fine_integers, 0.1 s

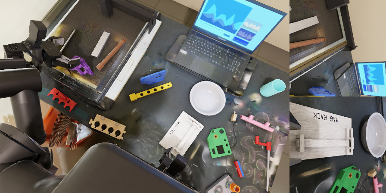R 209 -121 47, 70 -12 -71, -16 -99 1, 52. L 354 443 265, 75 -30 -60, -36 -93 1, 107. Camera 166 16 899, 24 13 -96, 49 -87 0
20888,-12148,4711,28346,-2254,11698,5172,35443,44281,26544,26168,-4779,13113,10660

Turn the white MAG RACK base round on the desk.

21293,-12154,4425,28344,-2275,11743,5086,35443,44281,26544,26168,-4779,13113,10660
